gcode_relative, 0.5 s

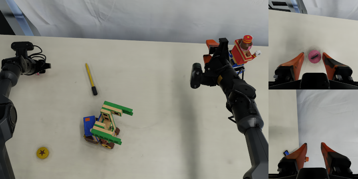R 487 -255 297, 91 20 -35, 36 1 93, 47. L 561 404 35, 50 8 -86, 12 -99 -2, 60. Camera -17 -42 989, 46 2 -89, 4 -100 0

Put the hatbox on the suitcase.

T1 G91 G1 X0.0 Y0.0 Z0.0 A0.0 B0.0 C0.0 S46.3
T2 G91 G1 X0.1 Y-0.1 Z-0.2 A0.0 B0.0 C0.3 S17.8
